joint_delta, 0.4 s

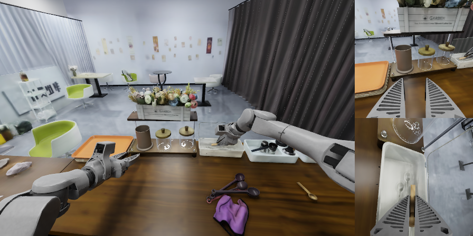R joints 7 -41 -61 -70 -9 -19 49, 777 -225 49, 53 22 -82, 84 -10 53, 11. L joints 67 13 -16 -149 -11 68 -21, 558 240 161, 87 -23 -44, -26 -97 0, 52. Base. Camera 54 22 609, 89 1 -46, 0 -100 -2

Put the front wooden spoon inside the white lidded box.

R500506498513499507497494 L500500500500500500500501 B500500500
